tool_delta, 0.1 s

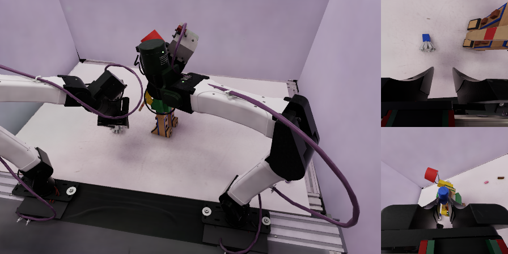R -68 386 647, 10 8 99, 87 48 -13, 22. L -251 625 633, 15 78 61, 99 -9 -13, 52. Camera 727, 0 71 70, 100 0 0

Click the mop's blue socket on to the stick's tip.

R503497500501501504489 L512488502500474501499
